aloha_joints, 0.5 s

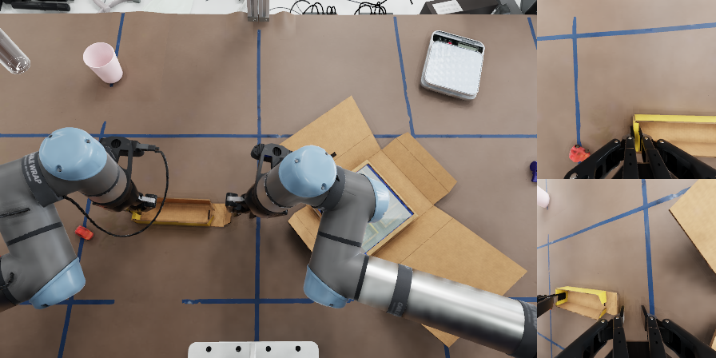R joints 24 -50 80 -55 109 84, 390 24 28, 3 38 -93, -6 -92 -38, 35. L joints -32 -110 -99 -100 -110 -63, 401 271 24, 0 4 -100, -5 -100 -4, 10. Camera 189 -20 792, 35 -1 -94, -1 -100 1
[-0.557, -1.927, -1.735, -1.738, -1.925, -1.098, 0.11, 0.425, -0.870, 1.390, -0.961, 1.903, 1.464, 0.40]

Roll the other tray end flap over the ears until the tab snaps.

[-0.557, -1.927, -1.735, -1.738, -1.925, -1.098, 0.00, 0.423, -0.873, 1.262, -0.543, 1.923, 1.567, 0.39]
